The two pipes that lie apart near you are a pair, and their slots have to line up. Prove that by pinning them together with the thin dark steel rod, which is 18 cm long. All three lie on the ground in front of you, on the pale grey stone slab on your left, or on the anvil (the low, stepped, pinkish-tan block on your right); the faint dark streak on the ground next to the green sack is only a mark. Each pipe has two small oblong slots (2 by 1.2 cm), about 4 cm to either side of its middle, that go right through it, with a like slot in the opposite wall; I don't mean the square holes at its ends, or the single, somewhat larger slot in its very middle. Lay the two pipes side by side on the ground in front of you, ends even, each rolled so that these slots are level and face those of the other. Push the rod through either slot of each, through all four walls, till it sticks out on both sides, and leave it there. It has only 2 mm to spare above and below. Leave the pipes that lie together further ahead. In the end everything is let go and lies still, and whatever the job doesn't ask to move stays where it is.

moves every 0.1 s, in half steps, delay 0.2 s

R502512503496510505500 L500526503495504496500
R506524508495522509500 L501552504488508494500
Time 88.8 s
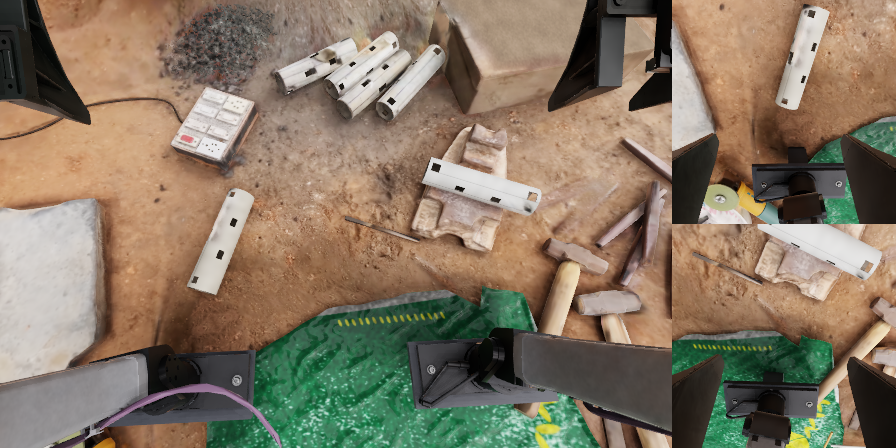C568 R566558308496589545600502505087 L426556303500589546600498503087

R511544514489540516500 L501590507480514487500
R515558516487554523500 L500614510475518481500
R516566518482564526500 L503632510472522476500
R516568518482568526500 L507634512472526474500
R515566519484570525500 L507630512476528473500
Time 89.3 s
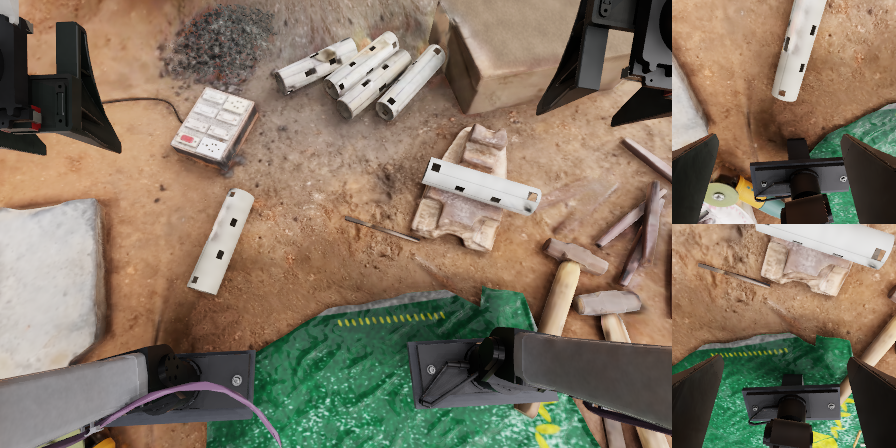C568 R567565310496591541599510487087 L426573304507594533600493499087

R515566519484572525500 L507630512478528472500
R515564519484572522500 L507630512478528469500
R517566519483574521500 L507630512478526469500
R517566519483574518500 L508630514480526467500
R520568520483576518500 L509630511482526466500
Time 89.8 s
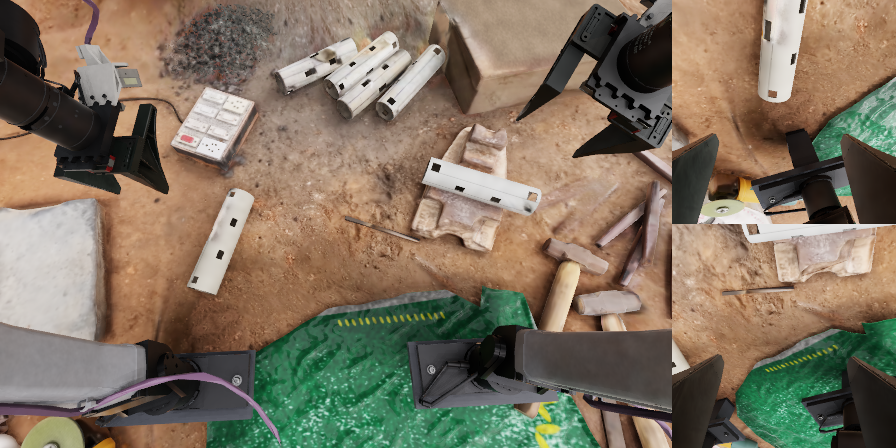C568 R570579314497595532582520447087 L425602306526596510596476488087

R520568520484576515500 L509612511486522468500
R522568518484578515500 L506594511488518471500
R520568520484578512500 L504566515494514476500
R522568518485578509500 L500546523501510482500
R522568518483578508500 L497522532510506487500
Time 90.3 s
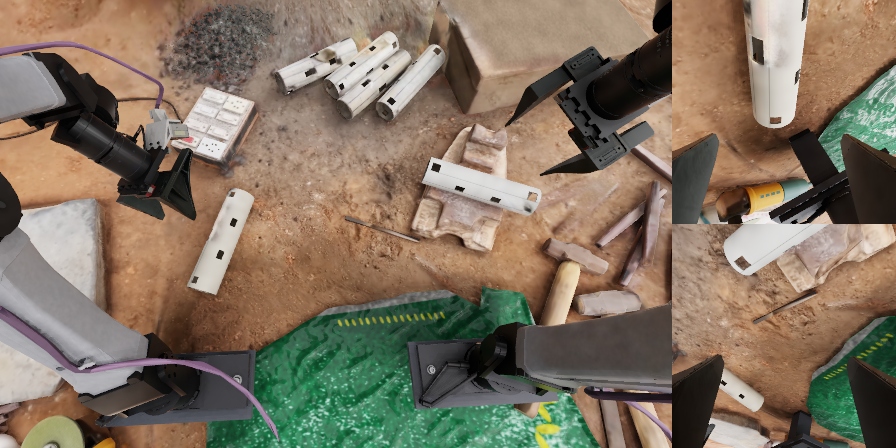C568 R573593319499597523549520415087 L427628305542590486588456483087

R523568517485580507500 L496510534513504490500
R525568519484580505500 L496502531512502493500
R526570518485580504500 L495500529511500494500
R525562516487572503500 L495498526511498494500
R524554512487564500500 L495496526511498494500
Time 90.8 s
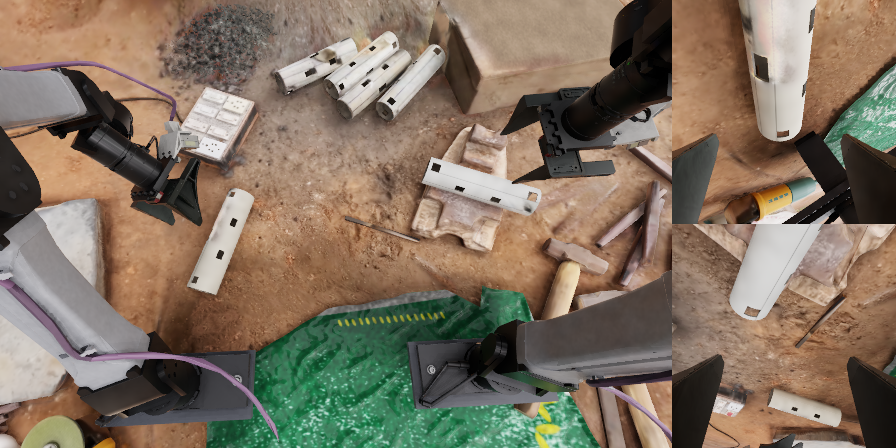C568 R576606323501599513505513401087 L427634306546587482585451480087

R520540510490550497500 L495496526511498494500
R519532508493540498500 L497496525509498495500
R515524503495530496500 L497496520508498497500
R513520500495522496500 L499498511
R512514499495514496500 L499500506
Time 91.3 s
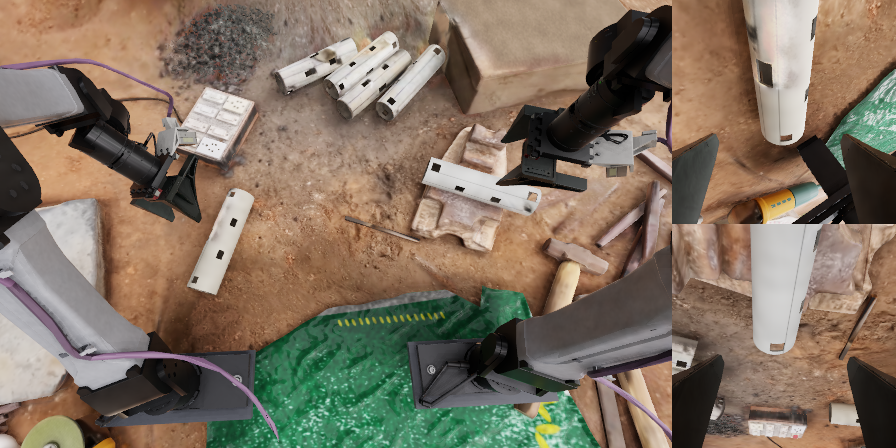C568 R578615325502600507473507404087 L426634308547587485584450479087

R512512499496510498500
R510510500498506497500
R509508498
R509508498
R508508497
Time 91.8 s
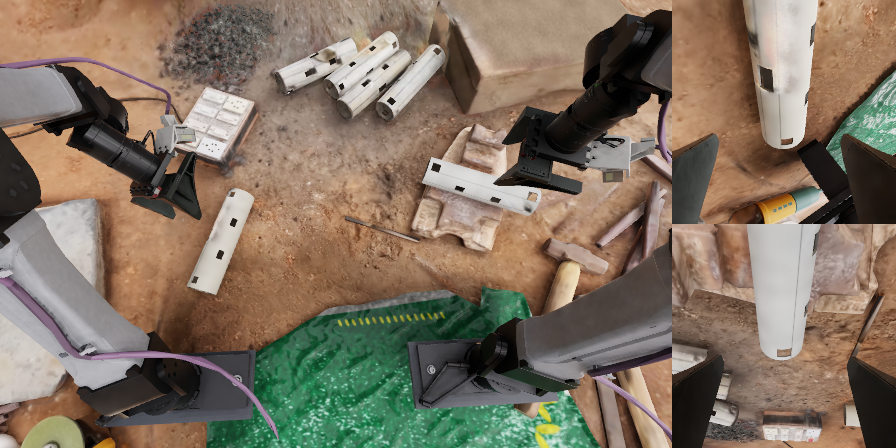C568 R579616326503600506467506406087 L426633309548586487584450479087

R506506498
R504504499
hold
hold
hold
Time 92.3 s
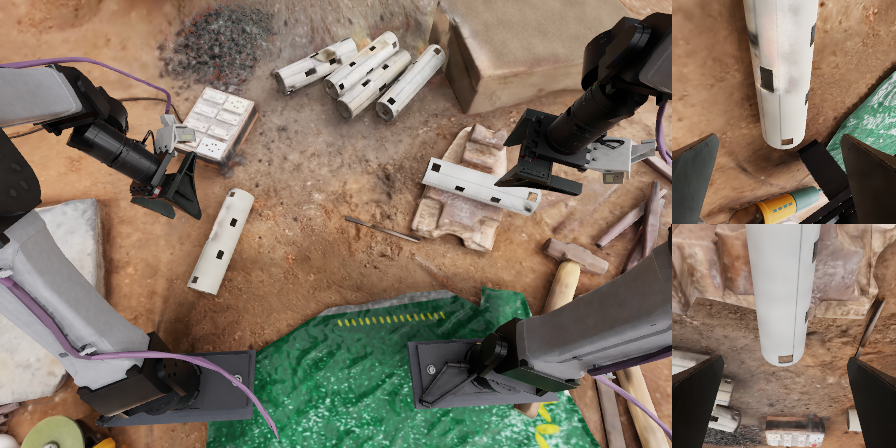C568 R580617325504600505466506406087 L426633309548586487584450479087

hold
L508514491
L514530482497502502500
L528552461491502502494
L542566440484502502494
L548570438484502502495
L548566440481502502500
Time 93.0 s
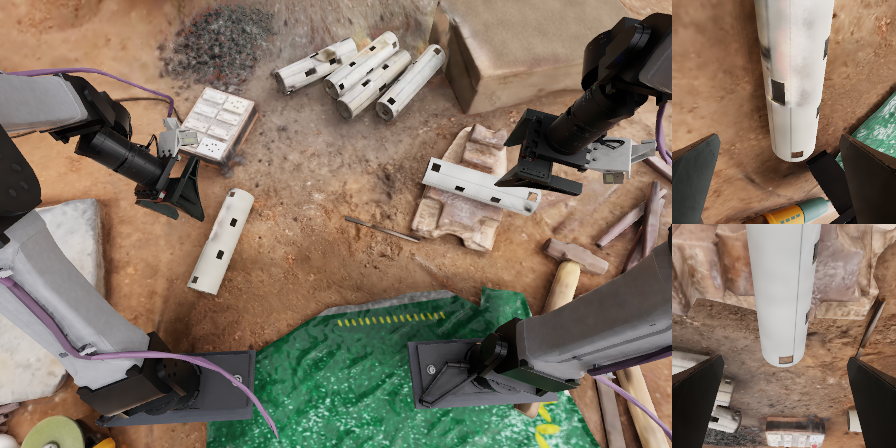C568 R580617325504600505466506406087 L427639309547588490584452476084

L541558448484500502500
L537554453484498502500
L534544459486498501500
L531538461486498501500
L526528462487498500500
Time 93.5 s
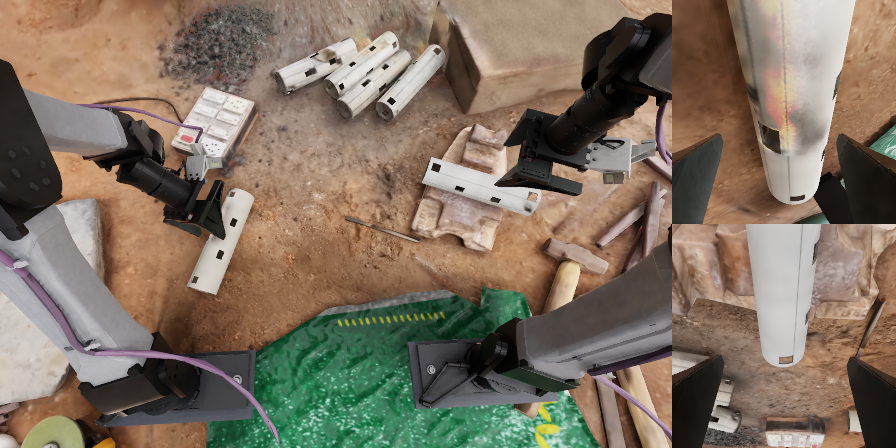C568 R580617325504600505466506406087 L433651304546588487584452476081

L523522464487498500500
L520514467488498501500
L518512468490498500500
L516508468490498500500
L514506469489500499500
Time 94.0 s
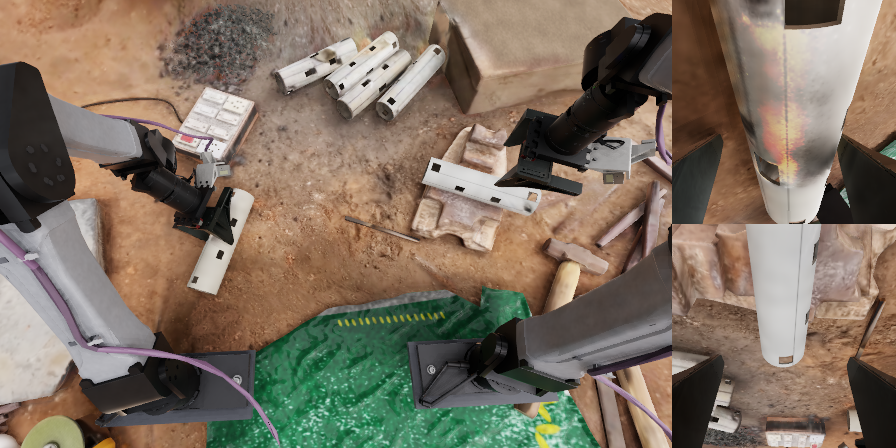C568 R580617325504600505466506406087 L436656303546588487585452477081

L514504469489500499500
L514504472490500500500
L513502475492500499500
L513502475492500499500
L511502479493500501500
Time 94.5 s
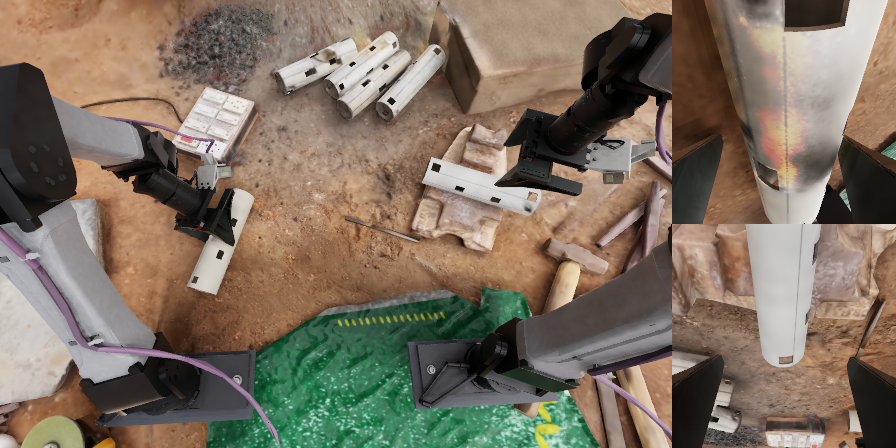C568 R580617325504600505466506406087 L436657303546588486585452477081

L508502481494500499500
L507502482
L507502482
L507502482
L507502482
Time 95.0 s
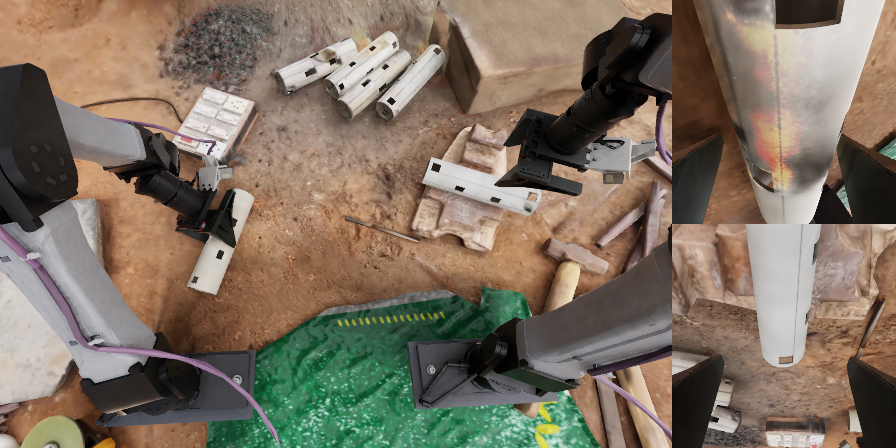C568 R580617325504600505466506406087 L437657302546588485585452478081

L507502482
L507502482
L507502482
L507502482
L507502482
L507502482494500499460
L507502482494500499460
L503500490497500502460
L497502492498502504460
L497502492498502504460
L497502492498502504460
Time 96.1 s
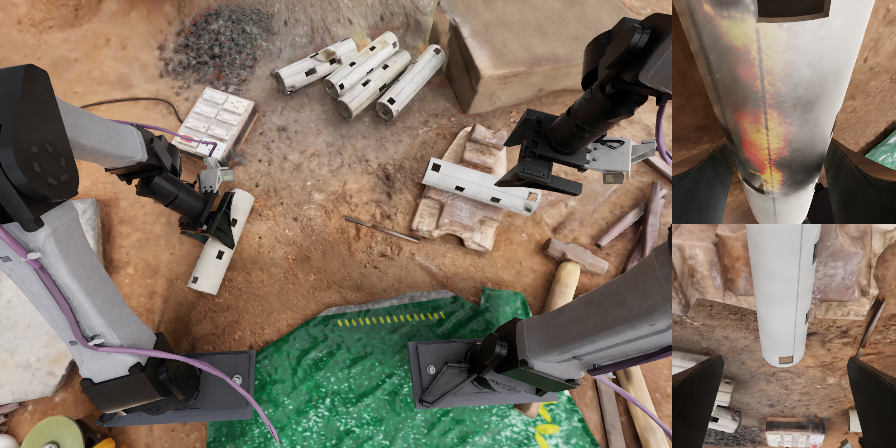C568 R580617325504600505466506406087 L438657301548587484584450480060

L497490492
L498478491
L502466496497496512490
L503454498495492519490
L509452505494482528490
L512452519497474535490
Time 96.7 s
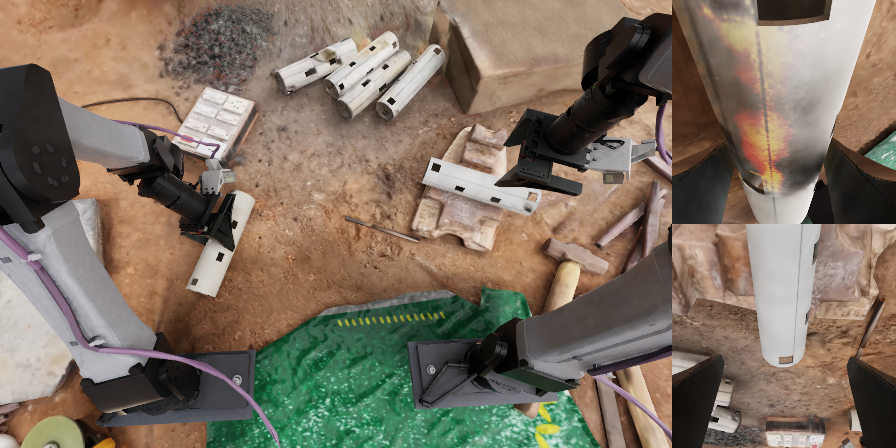C568 R580617325504600505466506406087 L438657299544588482586453479060

L514454525499468538490
L514458527502464542490
L512460529503462543490
L510462530505462546490
L509462531507460548490
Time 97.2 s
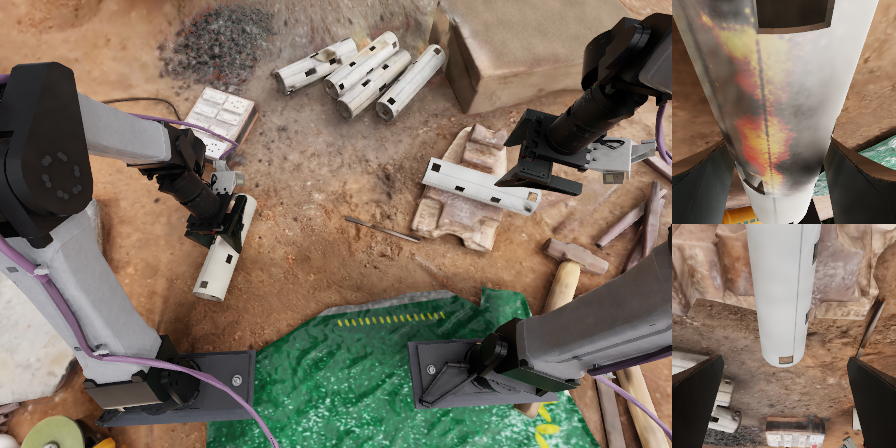C568 R580617325504600505466506406087 L442654297525594478596473490060

L509462531510460548490
L507462532512460549490
L506460534515460549490
L505458536518462549490
L509456541520462548490
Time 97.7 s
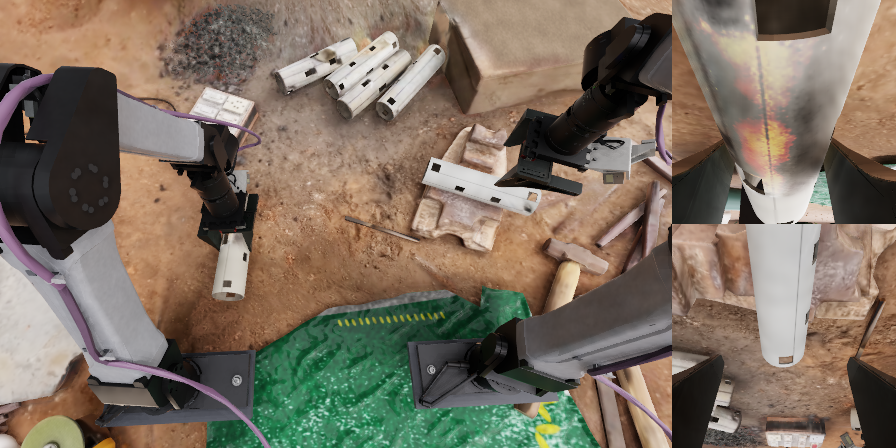C568 R580617325504600505466506406087 L447653297497597477600504508060

L510456548524464547490
L513456556528466546490
L510466558528472539490
L503474553524478532490
L498480547520482523490
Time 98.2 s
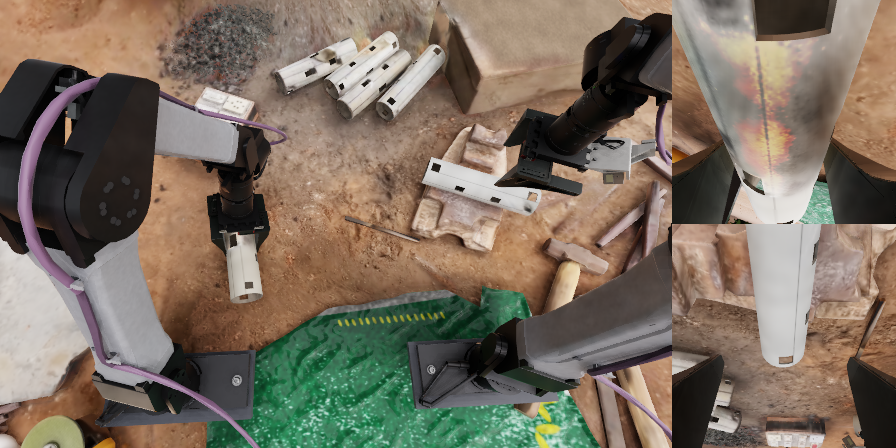C568 R580617325504600505466506406087 L450651297474594479591531525060

L495482539516488518490
L497480538514492515490
L498478540513496510490
L498478540513498507490
L498476540512500506490
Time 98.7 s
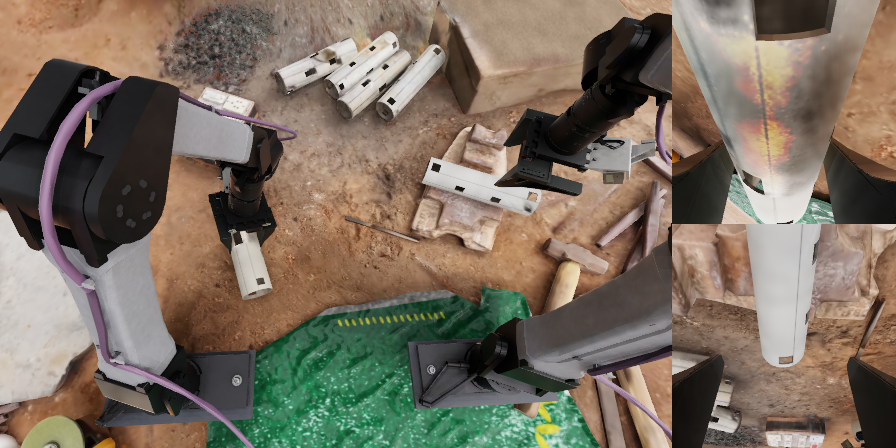C568 R580617325504600505466506406087 L450651298466592480586539534060

L497476538511500504490
L498480534511500504490
L497486522507500502490
L497490510
L499492506
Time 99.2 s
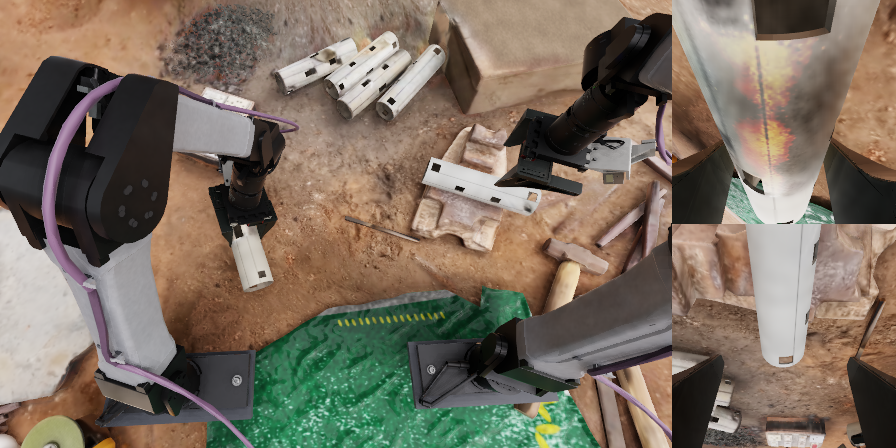C568 R580617325504600505466506406087 L450650302464592483585539536060

L501494504
L502494506
L502494506
L501494504
L501496504
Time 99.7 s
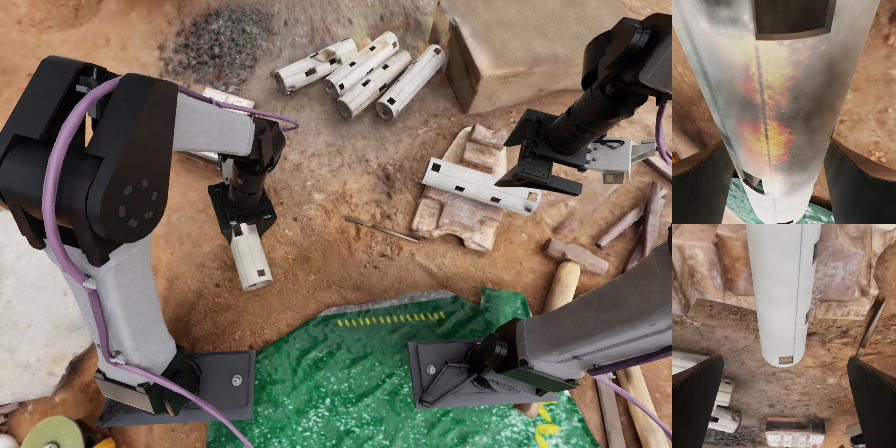C568 R580617325504600505466506406087 L450649302464592483584540536060

L501496502
L501496502
L501496502
L501496502
hold
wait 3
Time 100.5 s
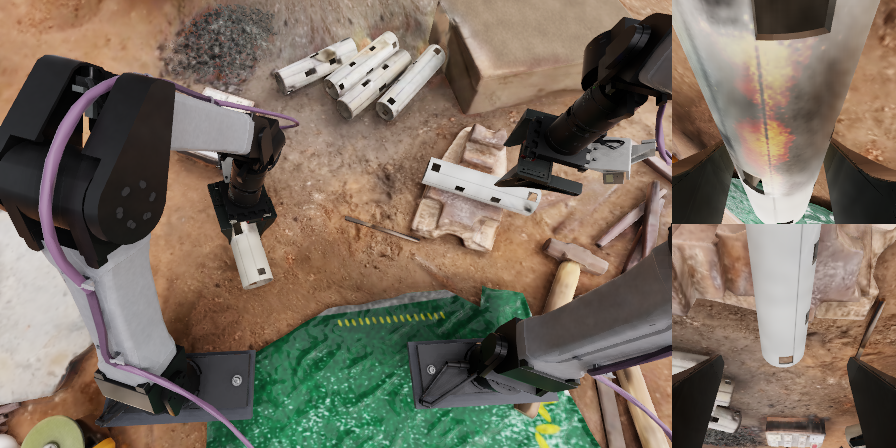C568 R580617325504600505466506406087 L450649303464592484585539536060

hold
R495518504 L499508498
R493536508498500501500 L499516498498498497490
R486562508 L500528497496498495490
R480578510496502505500 L502540496495496494490
R481580507496502505500 L501548492492496493490
R478574507 L498556484487496493490
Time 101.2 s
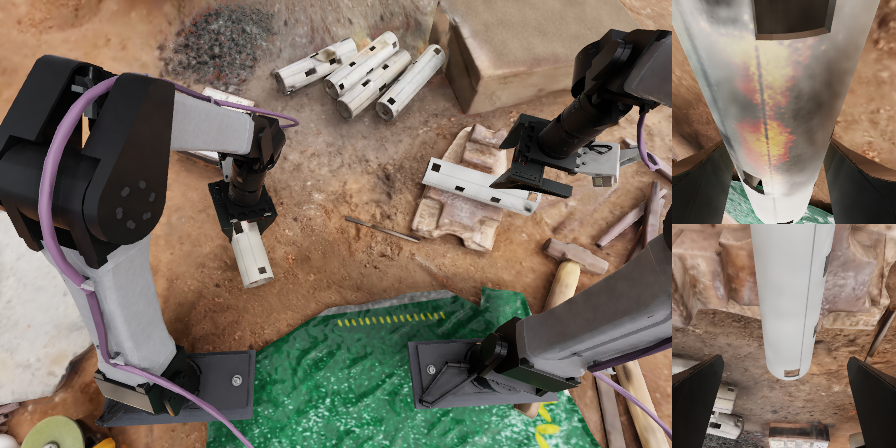C568 R580624327505600506465507407087 L451649304465592486585538537060

R479564506 L494558479485496494490
R482558503 L495554481486498495490
R484548499 L497546482489498496490
R486540498 L498540481490500497490
R486528498 L498538481490500497490
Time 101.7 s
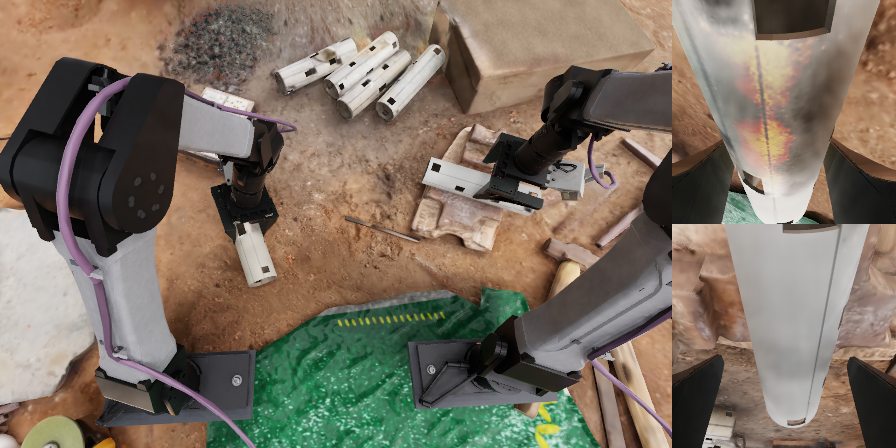C568 R580638329503600505463506407087 L451654305467593485585536539060

R487522500 L496536478488500497490
R487516500 L496536475486500498490
R487512500 L496536475486500498490
R487508500 L496534475486500498490
R487504500 L496534475489498499490
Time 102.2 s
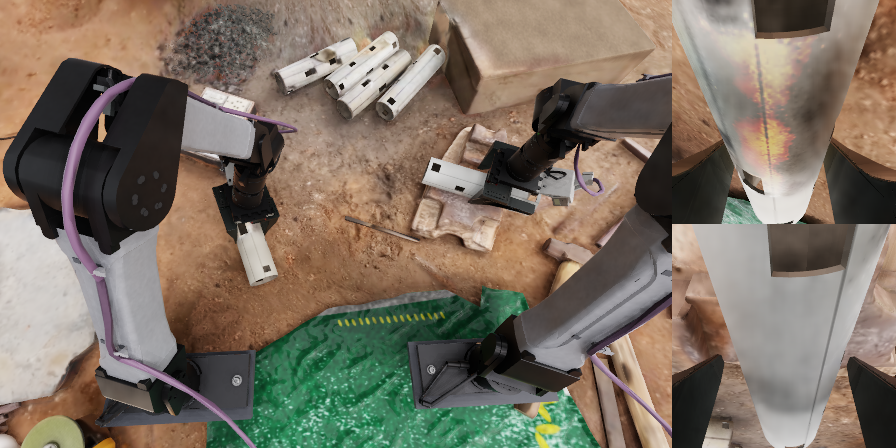C568 R580643329503600505463505407087 L451655305468594486585535539060

R487504500 L496532478489498499490
R487504500 L497532477489498499490
R487504500 L498528478489498499490
R488502501 L499520483493498498490
R493502501 L501518484493498498490
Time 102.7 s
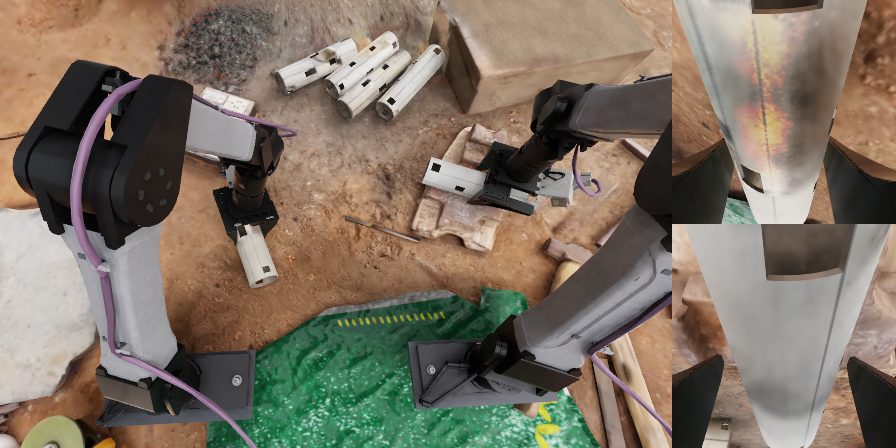C568 R579644329503600504464505407087 L450657304467593484585536538060

L501518484493498498490
L501518484493498498490
L501516484493498498490
L501516484493498498490
L501516484493498498490
L501516484493500498490
L501516484493500498490
L499516486493498498490
L501516484493498498490
L499508493496500501490
L500502500500500503490
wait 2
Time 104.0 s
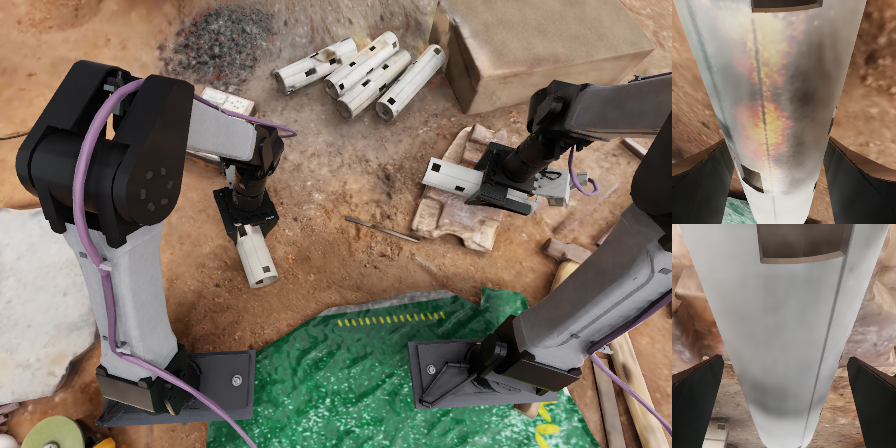C568 R578644329503600504464505407087 L450657304467593484585536538060

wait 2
R500500500500500500460 L500502500500500503520
R500500500500500500460 L500502500500500503520
R500500500500500500460 L500502500500500503518
R501500502500500500460 L500496503
R501500502500500500460 L499494506
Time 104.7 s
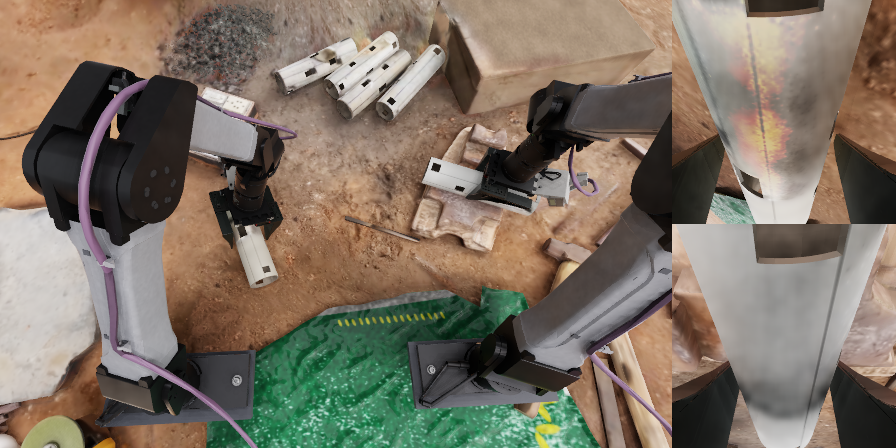C568 R578644329502600504464504407059 L450658304467593482585537537078

R501500502500500500460 L501494504
L501494504
R498478501 L505484506
R494454502 L509472508
R485422504502498499490 L515446516505500496500
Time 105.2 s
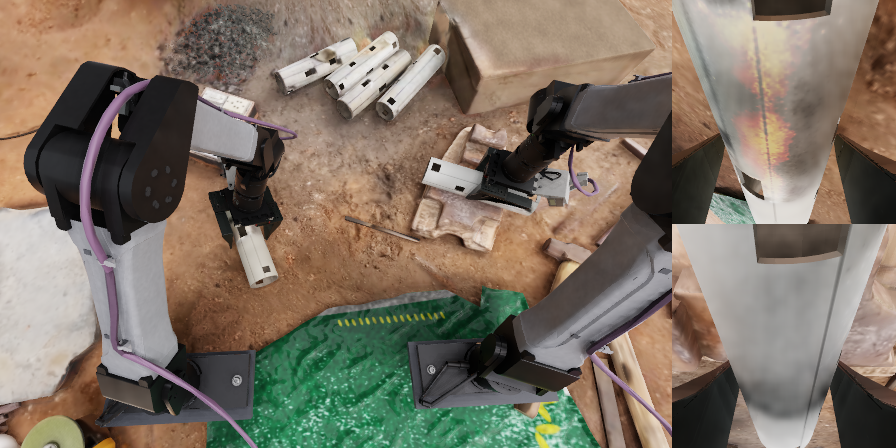C568 R578644329502600504464505407060 L450658303466592482584538537078

R479390512506494498490 L520424525507500492500
R468378537519480498490 L509402541515500481500
R462370559529470498490 L496394551522500470500
R445388560530452502490 L464396551526502455500
R427412543526436508490 L435404550527504444500
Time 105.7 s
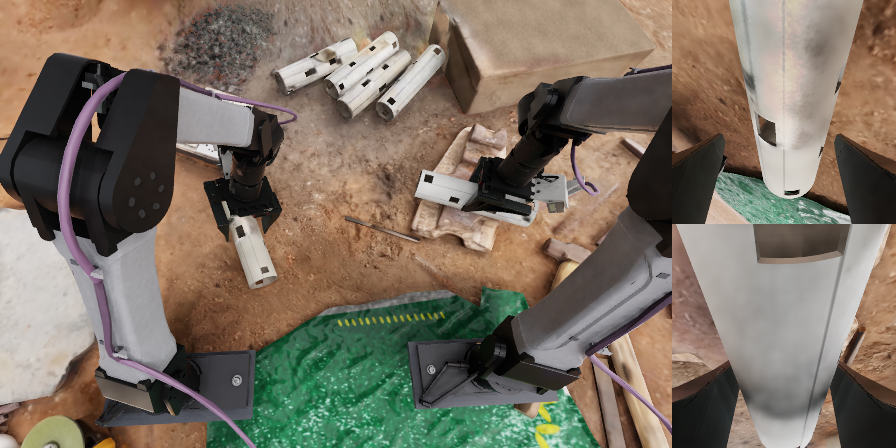C568 R570638321500600491471491405060 L451645307469594483585535539078

R412432530521426511490 L421410546528510435500
R403440525519422515490 L424414539527516431500
R398444525520422520490 L431414541531520428500
R398450525520422523490 L435410550536522429500
R397456524518422524490 L450414549538520435500
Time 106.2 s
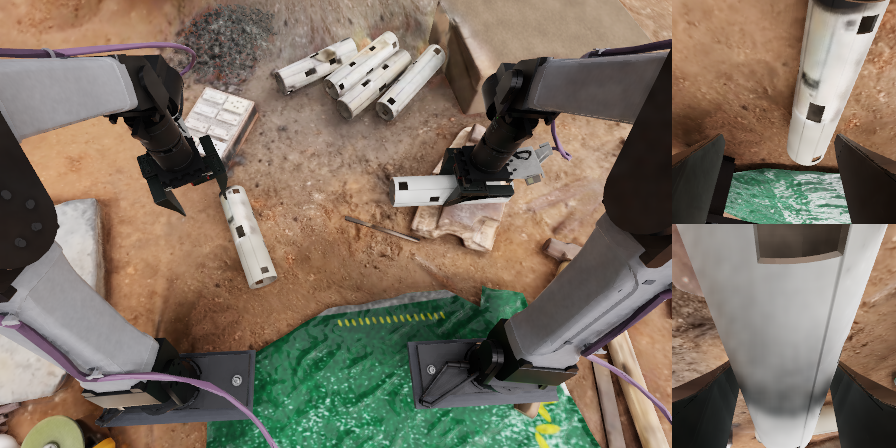C568 R555635321498600491510491401060 L433630314499600496588503548078

R393464519515422526490 L461426548537520443500
R391466516515422526490 L481450537530518454500
R388466516515422529490 L488470530523516462500
R387464517516422531490 L499480521518514471500
R385464518517422532490 L500484520517512477500
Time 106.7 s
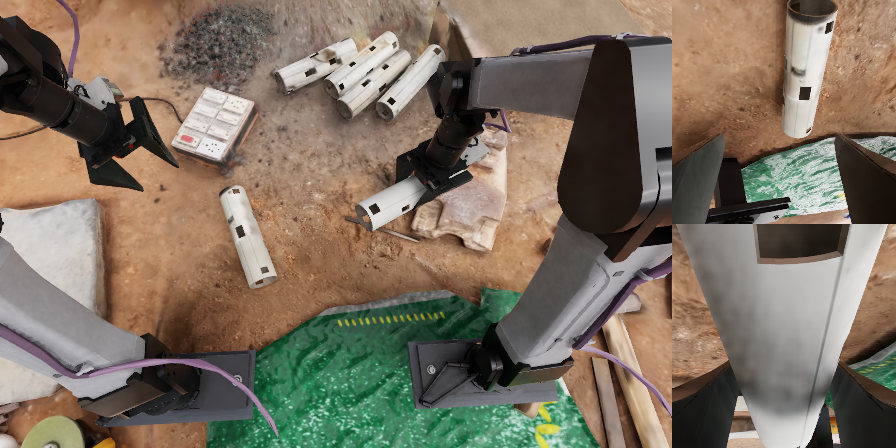C568 R533636318492599489561496421060 L418614321532594512584466542078

R384462514518422534490 L504490515514508482500
R383462512518422537490 L506494511510506487500
R381462513519424538490 L506498508509504488500
R379462513518424539490 L506498508507504489500
R376462513519424541490 L506498508507504489500
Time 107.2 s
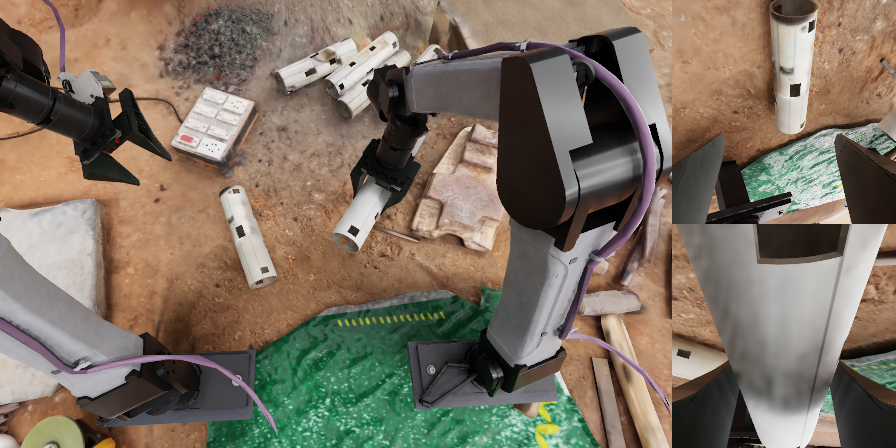C568 R513638315485598485591508459060 L418613323538591515583460538078

R373462512520424543490 L505498506507504492500
R373460509520424543490 L504498505505504494500
R373460509521426544490 L502498503504502495500
R379464510520428545490
R385470508520432545490
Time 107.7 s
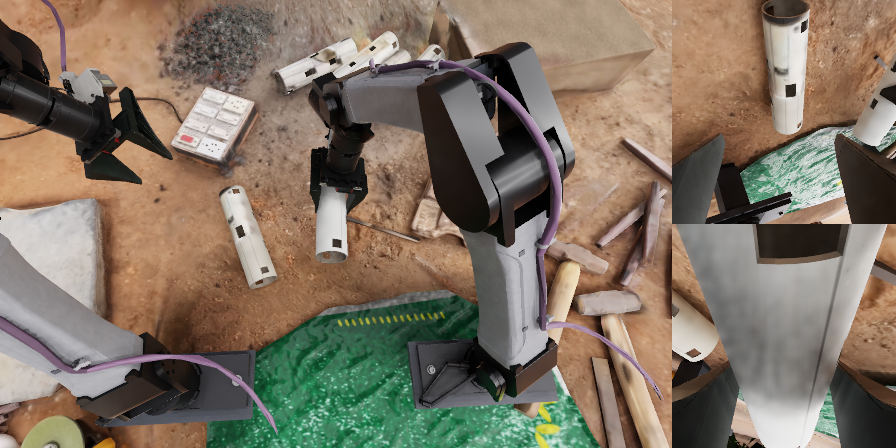C568 R494641313479596482598521502060 L418612324541590516582456536078

R396486512515452539490
R406498512512472531490
R421498516507488525490
R432494517506494521490
R439480519504498522490
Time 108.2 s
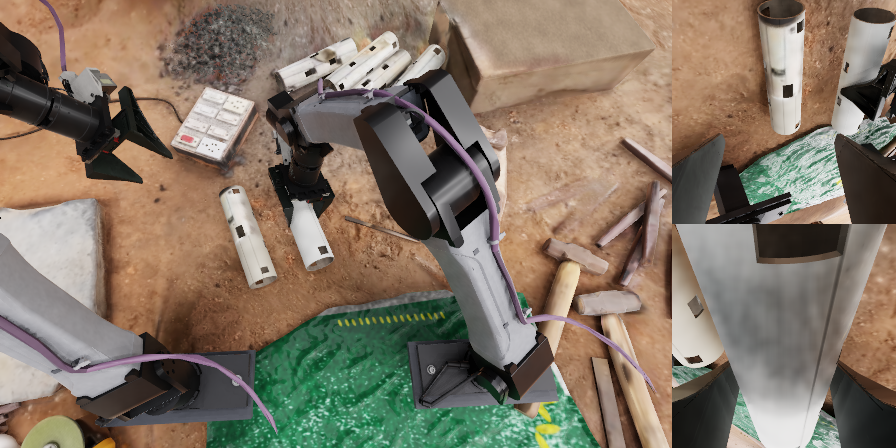C568 R479650310474594479588531535060 L418612324542589517582455535078

R441468525507500522490
R444456526507500522490
R447450526507502522490
R450448526504502522490
R453446524504502522490
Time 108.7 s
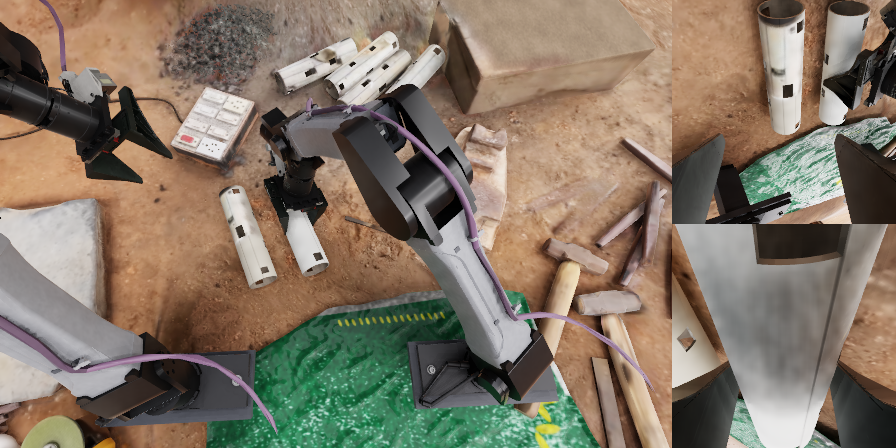C568 R476657309475594479587532537060 L418612324542589517582455535078

R454446523503502520490
R457446520503502520490
R456444521503502520490
R461448518503500518490
R471458515504500515490
